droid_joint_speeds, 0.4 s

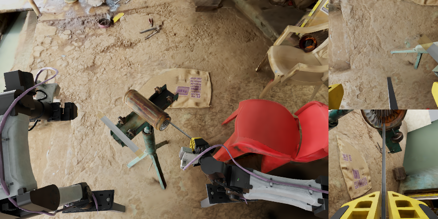R joints 71 32 13 -5 49 -49, 188 -151 855, 91 32 -28, 37 -27 89, 7. L joints 13 78 97 -84 5 11, 272 357 992, 42 0 -91, 1 -100 0, 94. Camera -92 -19 1583, 52 -2 -86, -6 -100 -1

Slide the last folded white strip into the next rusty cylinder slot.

[0.01, 0.00, 0.00, -0.01, 0.01, 0.01, 0.97, 0.00, 0.00, 0.00, 0.00, 0.00, 0.00, 0.00]
